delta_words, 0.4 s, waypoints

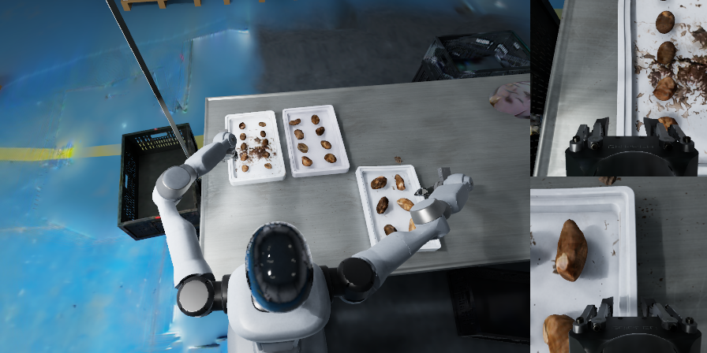R 752 1339 677, -4 94 34, 100 3 3, 37. L -212 1266 848, -6 94 35, 99 2 14, 48. Camera 1374, -2 86 51, 100 2 0

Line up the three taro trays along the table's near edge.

R left 3 up 4 near 1 tipaway 0 close 30 L down 3 near 2 tipaway 0 open 1
